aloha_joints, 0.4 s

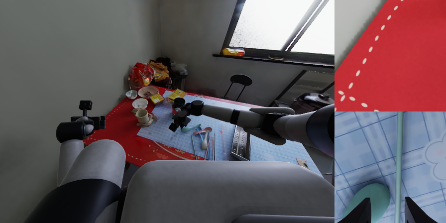R joints -41 29 -63 -94 -42 2 -76, 474 -27 65, 0 0 -100, 62 79 0, 23. L joints 28 28 51 -147 21 74 -16, 410 468 200, 70 33 -63, 25 -94 -22, 89. Torso joints 650. Base. Camera 61 59 627, 71 1 -71, 1 -100 0
[0.496, 0.492, 0.882, -2.558, 0.365, 1.284, -0.275, 0.99, -0.724, 0.504, -1.108, -1.645, -0.740, 0.042, -1.334, 0.26, 0.650, 0.000, 0.000, 0.000]

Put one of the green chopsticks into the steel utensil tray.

[0.496, 0.492, 0.882, -2.558, 0.365, 1.284, -0.275, 0.99, -0.698, 0.472, -1.110, -1.591, -0.767, 0.046, -1.332, 0.27, 0.650, 0.000, 0.000, 0.000]
